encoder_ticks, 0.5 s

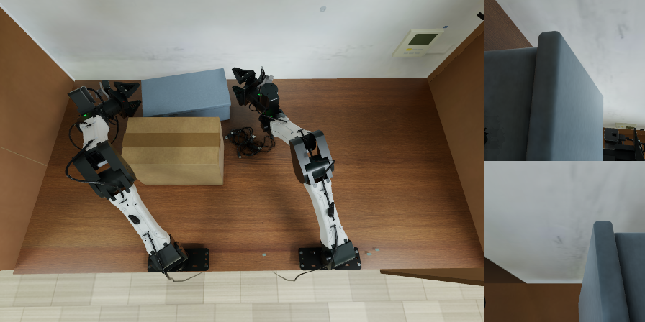R joints 20 152 111 41 -21 91, 640 59 154, 74 67 0, -2 1 -100, 94. L joints 31 145 118 -14 66 -42, 583 433 143, 75 -61 -26, 10 -29 95, 94. Camera 6 44 902, 37 -1 -93, -1 -100 0
2279,3775,3311,2512,1805,3089,94,2404,3698,3395,1890,2796,1567,94

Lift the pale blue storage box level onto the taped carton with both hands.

2279,3777,3313,2512,1802,3089,94,2401,3703,3406,1890,2804,1567,94
